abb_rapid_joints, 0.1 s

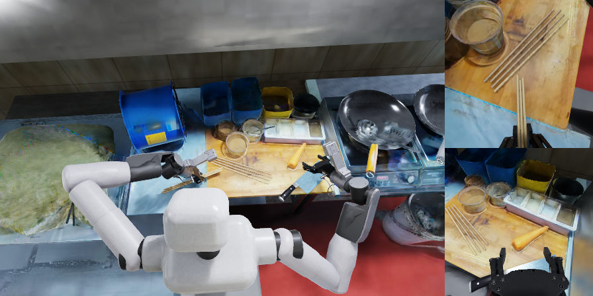R joints -26 41 59 -117 12 54 71, 360 -435 183, 75 29 -60, 37 -93 1, 70. L joints -109 40 126 -116 -91 38 3, 381 47 45, 21 -36 -91, -93 -35 -8, 18. Camera -137 -46 1193, 50 -1 -87, -5 -100 -2
T_ROB_R: MoveAbsJ [-25.7,41.2,58.5,-117.5,12.1,54.3,71.2], vmax, fine, tool0;
T_ROB_R: g_MoveTo 70.4;
T_ROB_L: MoveAbsJ [-108.7,39.9,126.4,-116.2,-91.4,37.9,3.2], vmax, fine, tool0;
T_ROB_L: g_MoveTo 17.6;

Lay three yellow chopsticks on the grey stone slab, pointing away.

T_ROB_L: MoveAbsJ [-108.6,40.8,126.7,-116.4,-91.8,37.4,4.0], vmax, fine, tool0;
T_ROB_L: g_MoveTo 10.5;
